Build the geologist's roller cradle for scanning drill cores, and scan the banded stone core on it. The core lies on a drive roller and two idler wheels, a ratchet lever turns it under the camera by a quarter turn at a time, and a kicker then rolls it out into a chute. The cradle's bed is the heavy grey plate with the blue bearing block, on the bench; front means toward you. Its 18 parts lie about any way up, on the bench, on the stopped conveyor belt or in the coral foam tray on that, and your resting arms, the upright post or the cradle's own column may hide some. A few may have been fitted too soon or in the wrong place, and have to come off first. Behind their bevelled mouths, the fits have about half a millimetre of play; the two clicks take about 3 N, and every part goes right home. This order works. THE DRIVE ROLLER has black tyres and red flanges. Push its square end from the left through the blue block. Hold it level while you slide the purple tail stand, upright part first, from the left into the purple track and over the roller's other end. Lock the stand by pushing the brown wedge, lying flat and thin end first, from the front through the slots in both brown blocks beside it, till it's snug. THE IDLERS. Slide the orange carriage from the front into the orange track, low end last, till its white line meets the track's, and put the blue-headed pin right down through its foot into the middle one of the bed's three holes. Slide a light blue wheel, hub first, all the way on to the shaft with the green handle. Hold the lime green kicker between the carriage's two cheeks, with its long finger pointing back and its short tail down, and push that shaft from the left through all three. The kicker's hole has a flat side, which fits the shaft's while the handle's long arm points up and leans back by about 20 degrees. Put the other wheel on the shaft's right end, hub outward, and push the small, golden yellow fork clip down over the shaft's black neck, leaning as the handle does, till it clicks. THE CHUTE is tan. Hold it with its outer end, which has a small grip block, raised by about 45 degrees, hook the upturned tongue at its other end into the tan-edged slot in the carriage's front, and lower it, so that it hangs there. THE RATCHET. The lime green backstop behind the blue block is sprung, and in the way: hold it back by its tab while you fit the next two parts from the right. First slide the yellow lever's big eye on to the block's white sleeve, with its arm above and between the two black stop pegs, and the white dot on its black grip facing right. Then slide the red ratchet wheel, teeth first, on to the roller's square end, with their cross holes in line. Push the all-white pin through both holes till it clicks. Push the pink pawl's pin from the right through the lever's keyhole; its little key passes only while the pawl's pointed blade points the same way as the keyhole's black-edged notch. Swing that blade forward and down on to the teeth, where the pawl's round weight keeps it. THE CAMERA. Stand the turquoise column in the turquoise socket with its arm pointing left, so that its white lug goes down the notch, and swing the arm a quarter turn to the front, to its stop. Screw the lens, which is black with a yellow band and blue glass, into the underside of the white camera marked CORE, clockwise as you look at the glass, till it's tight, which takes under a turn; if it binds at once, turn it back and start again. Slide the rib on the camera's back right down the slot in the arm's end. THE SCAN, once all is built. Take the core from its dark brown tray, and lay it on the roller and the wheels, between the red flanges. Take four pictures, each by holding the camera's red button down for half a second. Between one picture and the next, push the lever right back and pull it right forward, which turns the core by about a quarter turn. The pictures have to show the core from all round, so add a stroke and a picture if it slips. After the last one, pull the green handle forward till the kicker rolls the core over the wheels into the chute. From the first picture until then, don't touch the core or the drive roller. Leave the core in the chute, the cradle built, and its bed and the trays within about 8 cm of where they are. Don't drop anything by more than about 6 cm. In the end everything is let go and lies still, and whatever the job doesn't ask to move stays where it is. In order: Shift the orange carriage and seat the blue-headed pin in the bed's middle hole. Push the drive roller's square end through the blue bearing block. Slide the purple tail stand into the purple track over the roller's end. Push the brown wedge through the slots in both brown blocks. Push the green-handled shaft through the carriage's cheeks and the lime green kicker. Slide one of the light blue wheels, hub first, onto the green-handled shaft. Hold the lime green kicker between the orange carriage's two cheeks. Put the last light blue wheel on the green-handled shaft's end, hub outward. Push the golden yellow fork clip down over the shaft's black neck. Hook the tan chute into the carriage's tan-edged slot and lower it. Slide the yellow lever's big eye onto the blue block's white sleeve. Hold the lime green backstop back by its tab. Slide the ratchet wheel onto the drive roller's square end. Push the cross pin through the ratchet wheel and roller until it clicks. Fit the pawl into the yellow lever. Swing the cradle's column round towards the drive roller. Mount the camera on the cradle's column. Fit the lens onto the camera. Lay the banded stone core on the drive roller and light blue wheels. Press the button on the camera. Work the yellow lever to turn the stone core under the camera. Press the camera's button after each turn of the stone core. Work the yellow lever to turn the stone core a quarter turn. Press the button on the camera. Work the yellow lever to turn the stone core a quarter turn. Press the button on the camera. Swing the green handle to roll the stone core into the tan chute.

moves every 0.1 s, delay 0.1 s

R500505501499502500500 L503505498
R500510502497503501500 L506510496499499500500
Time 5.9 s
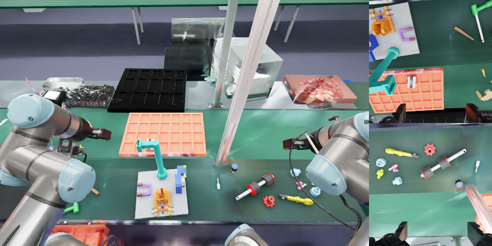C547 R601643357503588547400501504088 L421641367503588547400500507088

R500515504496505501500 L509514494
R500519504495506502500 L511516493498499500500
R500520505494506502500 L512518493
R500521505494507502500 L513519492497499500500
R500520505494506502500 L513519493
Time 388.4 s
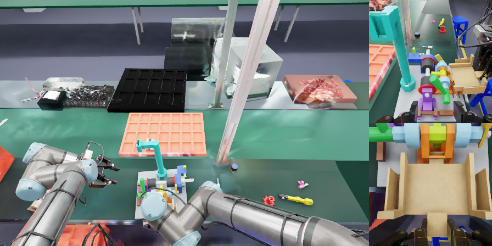C547 R477725313499599510599500510031 L430693354574567507510499400056

R501508499506500500490
R501507499506500500490
R501506499505500500490
R500506499505500500490
R500505500504500500490
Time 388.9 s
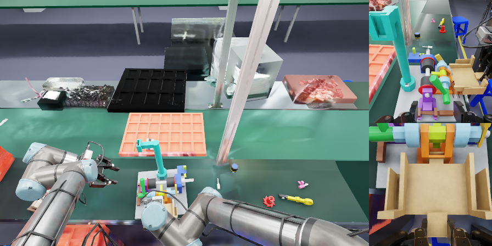C547 R477727313498599517599500510031 L430693354574567507510499400056

R500505500504500500490
R500505500504500500490
R500505500504500500490
R500505500504500500490
R500505500
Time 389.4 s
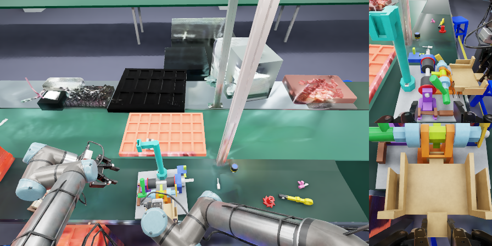C547 R477728313498598521599500510031 L430693354574567507510499400056

R500505500
R500505499503500500490
R500505499503500500490
R500505499504500500490
R501505500504500500490
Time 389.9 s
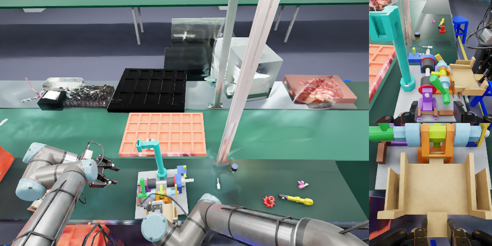C547 R477730312497597524599500510031 L430693354574567507510499400056

R501504500
R501503500
hold
hold
hold
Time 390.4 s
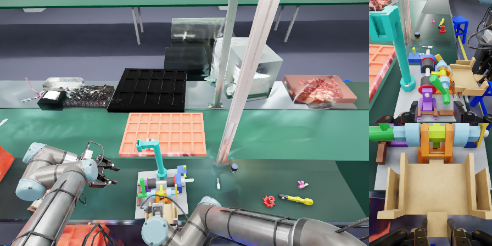C547 R477730313497596527599500510031 L430693354574567507510499400056

hold
hold
hold
R500500500499500500518
R500500500499500500518
R500500500499500500518
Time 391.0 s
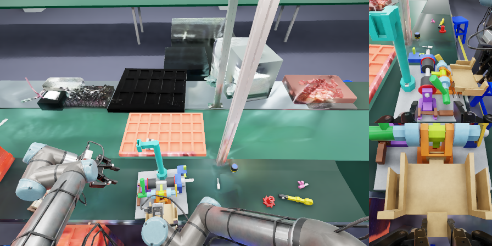C547 R477731312497596526599500510034 L430693354574567507510499400056

R499499501500500500518
R499499501500500501511
hold
hold
hold
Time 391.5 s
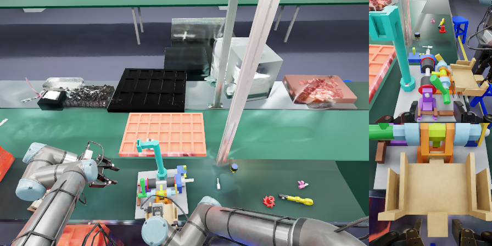C547 R477730313497597526599500510049 L430693354574567507510499400056

hold
hold
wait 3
R500494498 L503500505501502503500
R500488496 L505501510502504505500
R501483495 L508501515503507507500
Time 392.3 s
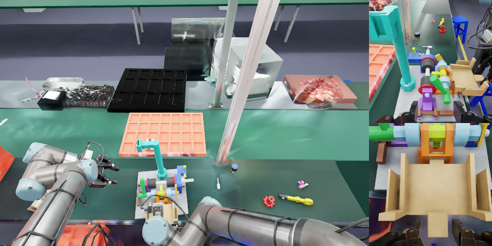C547 R477729312497597526599501510049 L430693355573568506508500400056

R500479494 L509502518503508508500
R500482495 L508501516503507506500
R504483496500502499500 L507501515502506506500
R508484497500503499500 L507501514502506505500
R512483497499505499500 L507501514502506505500
